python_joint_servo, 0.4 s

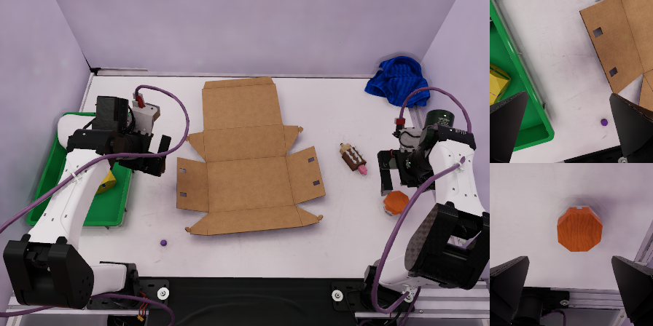R joints -19 82 67 -62 -5 -24, 247 -391 121, 25 2 -97, 9 -100 0, 93. L joints -5 73 66 -50 9 13, 294 268 169, 53 -19 -83, -34 -94 0, 93. Camera -178 9 943, 52 1 -85, 1 -100 0
right.servo_j([-0.329, 1.434, 1.171, -1.077, -0.091, -0.414])
right.gripper.move(0.093)
left.servo_j([-0.082, 1.277, 1.147, -0.870, 0.159, 0.228])
left.gripper.move(0.093)

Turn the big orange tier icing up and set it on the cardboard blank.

right.servo_j([-0.374, 1.456, 1.133, -1.024, -0.110, -0.466])
